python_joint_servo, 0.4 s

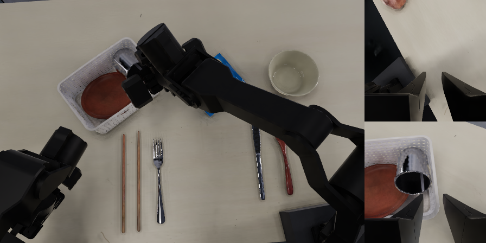R joints 37 118 81 -15 6 10, 427 2 123, 55 29 -78, 43 -90 -3, 23. L joints -29 79 56 -85 -19 -82, 156 276 145, -10 43 -90, 75 -57 -35, 19. Camera 122 -5 769, 26 -4 -96, -17 -99 0
right.servo_j([0.643, 2.058, 1.410, -0.258, 0.098, 0.173])
right.gripper.move(0.023)
left.servo_j([-0.511, 1.382, 0.983, -1.487, -0.331, -1.431])
left.gripper.move(0.019)

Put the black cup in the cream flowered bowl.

right.servo_j([0.769, 2.168, 1.520, -0.260, 0.153, 0.167])
